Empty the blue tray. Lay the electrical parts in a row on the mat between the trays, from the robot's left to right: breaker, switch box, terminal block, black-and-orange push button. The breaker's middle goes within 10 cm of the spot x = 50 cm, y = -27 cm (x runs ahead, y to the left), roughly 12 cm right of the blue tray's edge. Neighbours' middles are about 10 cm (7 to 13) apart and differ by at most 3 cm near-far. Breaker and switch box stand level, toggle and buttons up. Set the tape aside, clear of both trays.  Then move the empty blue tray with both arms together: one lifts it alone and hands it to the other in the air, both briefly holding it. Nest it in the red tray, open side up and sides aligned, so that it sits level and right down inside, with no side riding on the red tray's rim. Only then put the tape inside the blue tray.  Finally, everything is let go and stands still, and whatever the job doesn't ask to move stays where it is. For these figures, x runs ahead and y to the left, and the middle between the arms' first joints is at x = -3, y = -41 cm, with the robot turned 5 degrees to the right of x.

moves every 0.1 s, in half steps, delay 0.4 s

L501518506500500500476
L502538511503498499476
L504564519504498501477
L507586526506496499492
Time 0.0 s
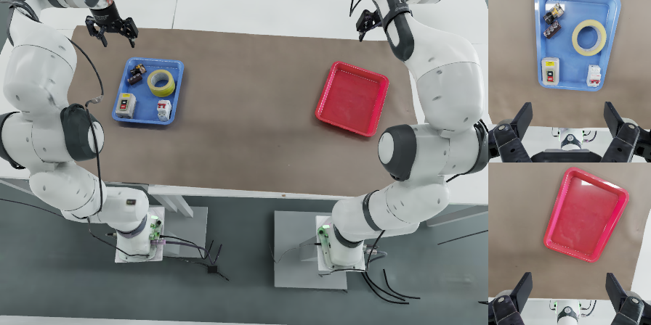C569 R605690430501600496600499499088e602645315 L395706434499599490600501499089e395645321

L508582524
L510584524506496499500
L512586525506494499500
L514586526506494499500
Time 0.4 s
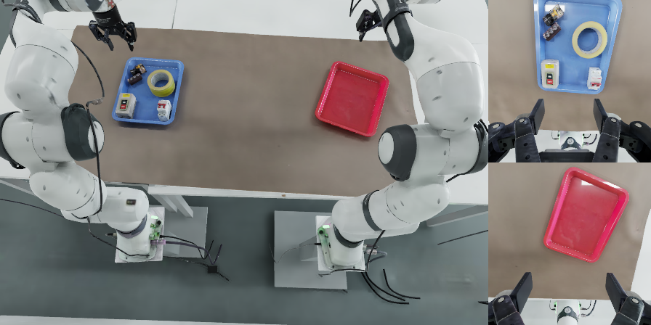C569 R605690430501600496600499499088e602645315 L395712436498600491600501499065e395645322

L514590526507494497500
L515592527507494497500
L515590527507492497500
L515590527507492497500
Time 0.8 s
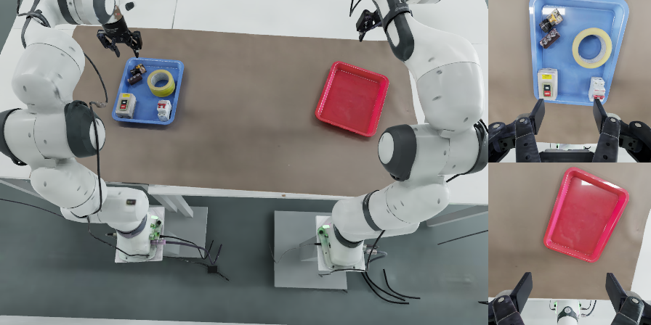C569 R605690430501600496600499499088e602645315 L395727440498600493600502500064e395646325

L516592530508492498500
L517588528508494498500
L514562519506494499500
L513552516504494498500
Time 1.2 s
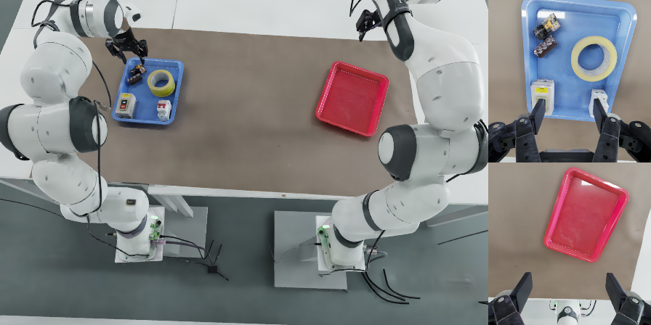C569 R605690430501600496600499499088e602645315 L396740444499600496600501502064e395647329

L512544515504496498500
L510542514504496498500
L511542512504496498500
L512538511504496498500
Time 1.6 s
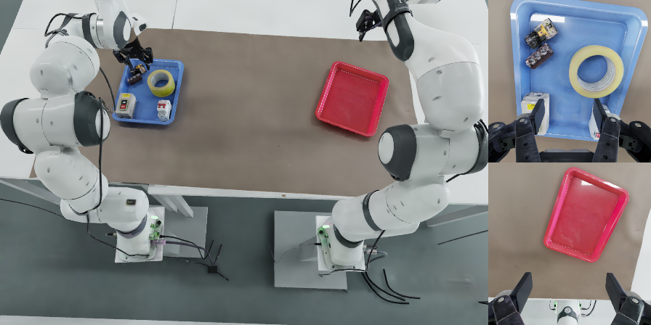C569 R605690430501600496600499499088e602645315 L397751446499600498600501503064e396649332

L511526509504496498500
L510522507
L510520507
L511520505
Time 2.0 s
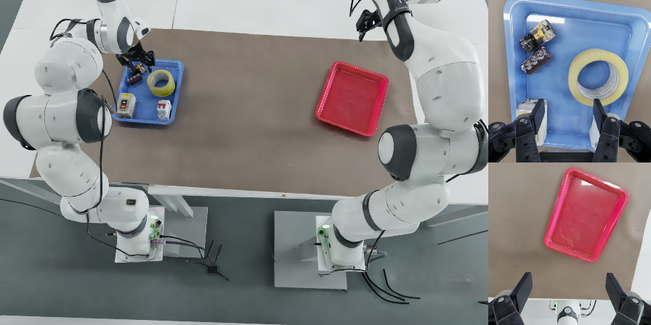C569 R605690430501600496600499499088e602645315 L397756447499600498600501503064e396650334

L511524505
L511524505
L510520507
L510514507
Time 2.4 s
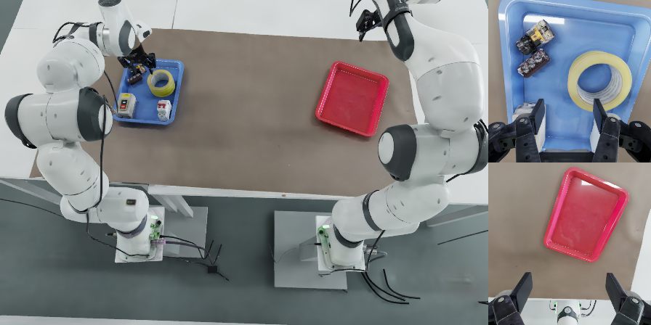C569 R605690430501600496600499499088e602645315 L397759448499600499600501503064e396650336

L508510506
L508506506
L508504506
L508504506
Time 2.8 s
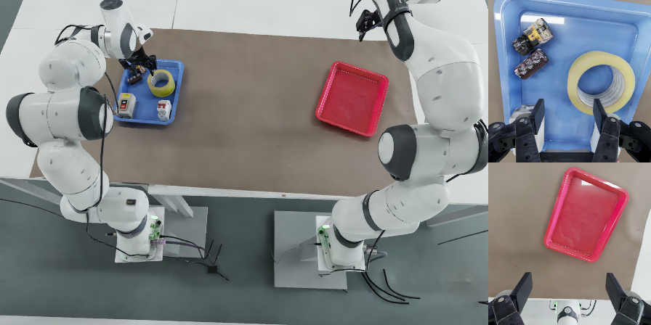C569 R605690430501600496600499499088e602645315 L397761448499600499600501503064e396650336

L508504506
L508504503
L506504502
L504502501
hold
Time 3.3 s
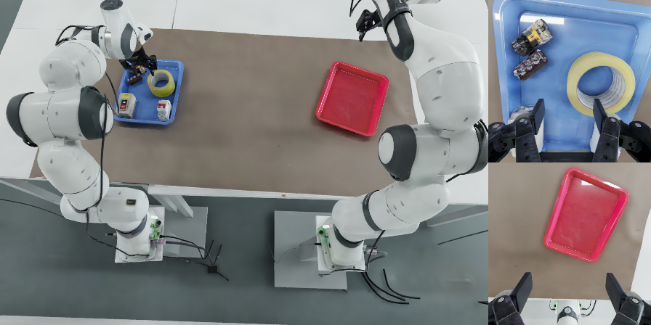C569 R605690430501600496600499499088e602645315 L398761448500600499600500504064e396651337

hold
hold
hold
L499516502
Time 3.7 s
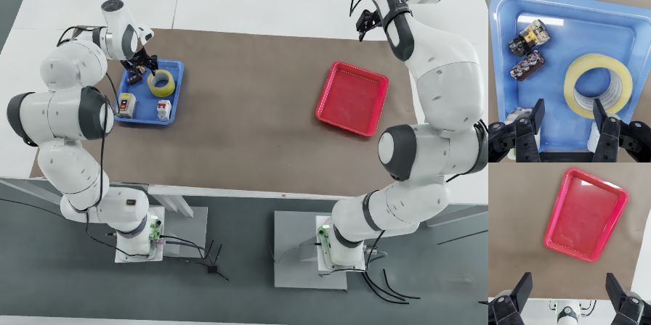C569 R605690430501600496600499499088e602645315 L399762448500600500600500505064e396651337

L501532503
L501554503
L501570503
L501568503
L501560503
L501548503
L502538501
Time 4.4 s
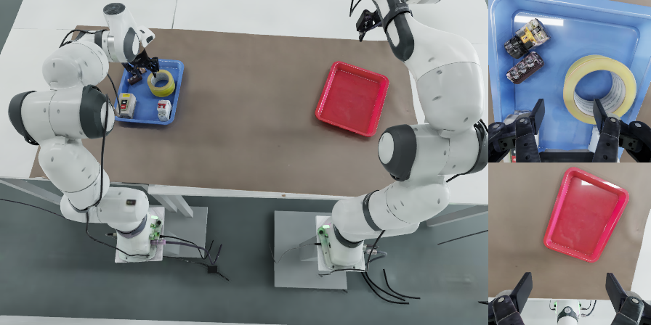C569 R605690430501600496600499499088e602645315 L399769449500600500600500505064e396652340

L502522501
L503510499
hold
hold
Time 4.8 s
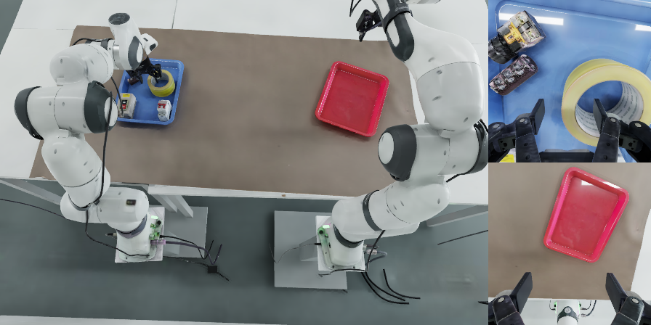C569 R605690430501600496600499499088e602645315 L399777449500600500600500505064e396654343

hold
hold
L500496500500500500460
L500496500500500500460
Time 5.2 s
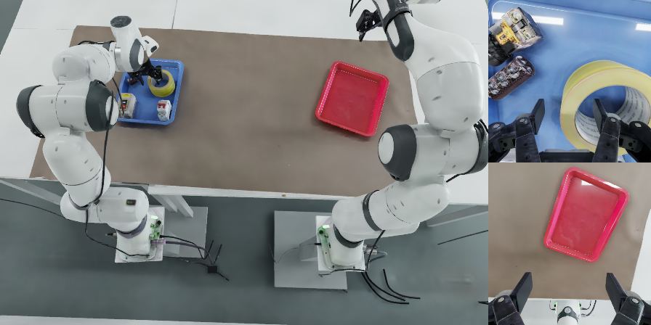C569 R605690430501600496600499499088e602645315 L399778449500600500600500505064e396655344

L500496500500500500460
L500496500500500500460
L500496500500500500468
L500498500500500500479
L500498500500500500482
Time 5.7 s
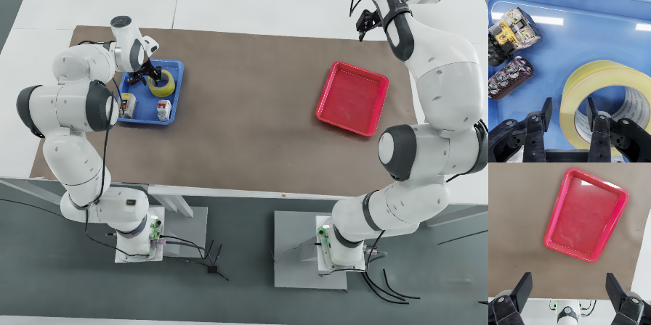C569 R605690430501600496600499499088e602645315 L399778449500600500600500505026e396655344

L500498500500500500482
L500498500500500500482
hold
hold
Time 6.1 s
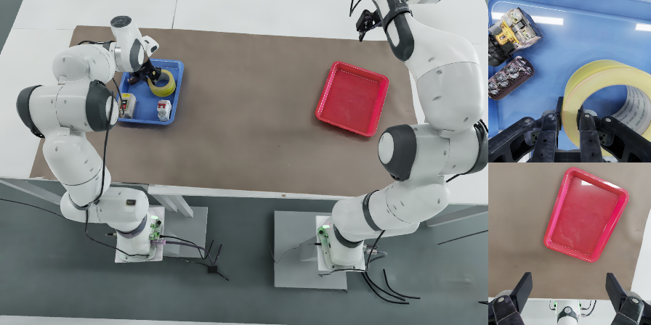C569 R605690430501600496600499499088e602645315 L399778449500600500600500505019e396654344

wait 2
L500480500
L500460500
L498426499
L499398497
L498382496
L499378494
L499398494
L498420496
L497454498
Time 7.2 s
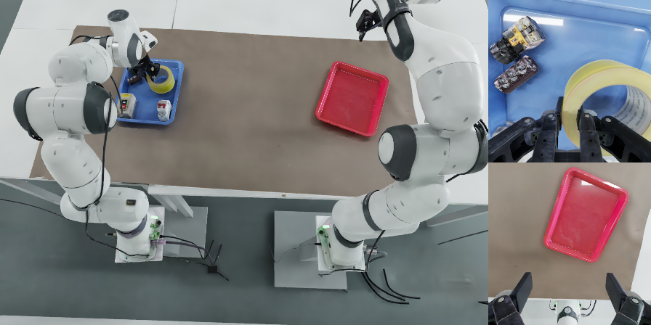C569 R605690430501600496600499499088e602645315 L399768449500600500600500505019e396652340

L496478499
L496494499
L496498499
L494498501
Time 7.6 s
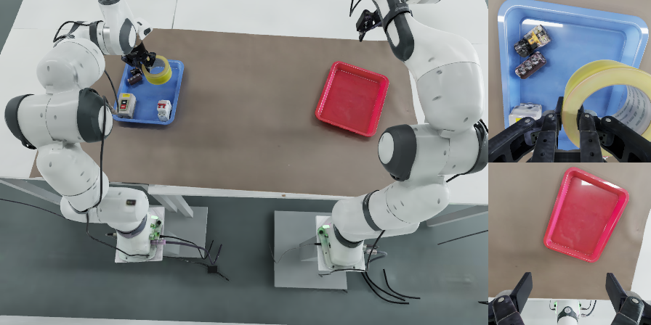C569 R605690430501600496600499499088e602645315 L399754449500600501600499505019e396650334

L496496502
L495498504
L497500505
L498502503
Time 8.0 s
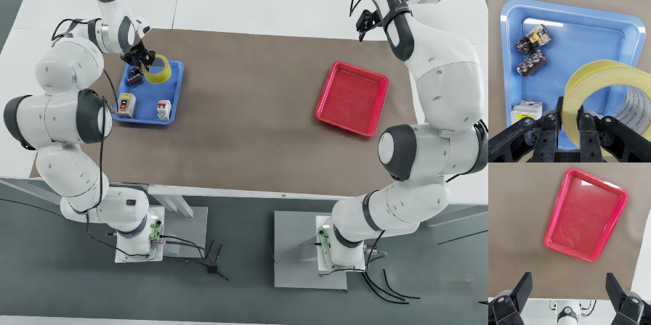C569 R605690430501600496600499499088e602645315 L399753448500600500600500505019e396649334

L498504503
L499504502
L499504502
hold
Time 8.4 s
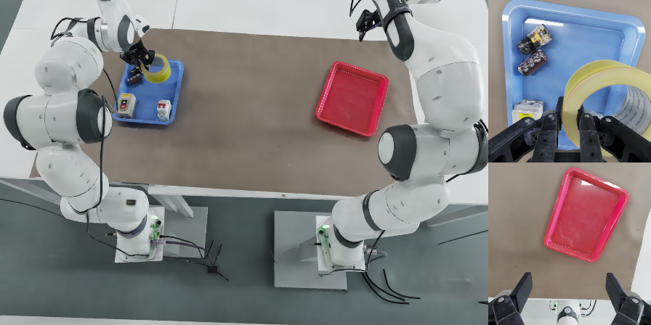C569 R605690430501600496600499499088e602645315 L399753449500600500600500505019e396649334

hold
hold
hold
hold
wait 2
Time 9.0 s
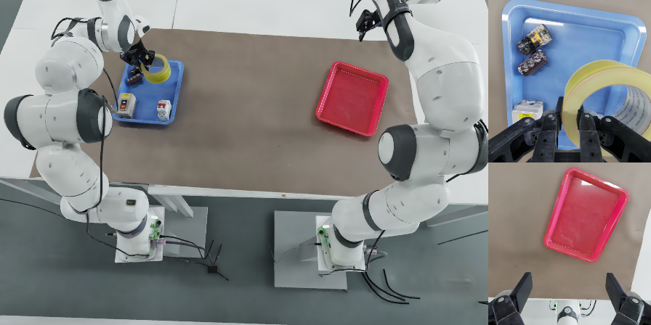C569 R605690430501600496600499499088e602645315 L399753449500600500600500505019e396649334

L517500485
L533500469
L552500448
L565498428
L568494416
L567490408
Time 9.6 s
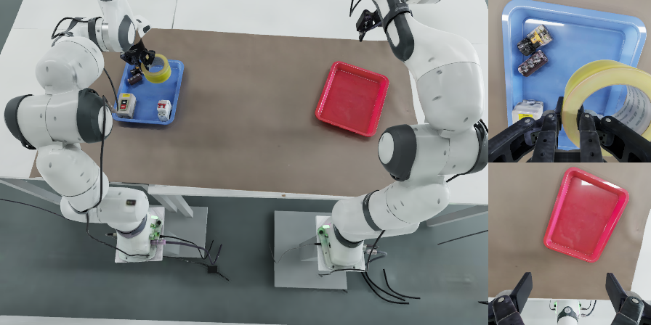C569 R605690430501600496600499499088e602645315 L400753449500600500600500505019e396649334

L563490405
L562490407
L544494424
L546494425
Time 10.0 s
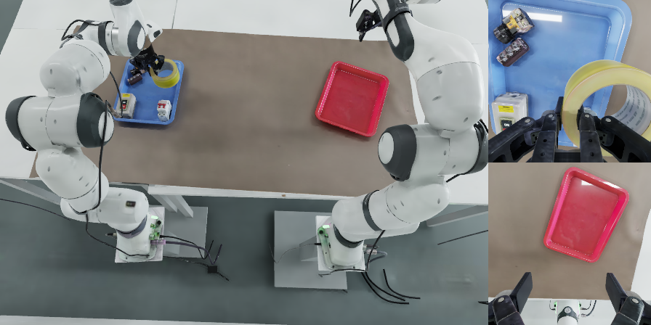C569 R605690430501600496600499499088e602645315 L411754441500600497600500505019e398648330

L548496424
L557498418
L548496429
L549496427
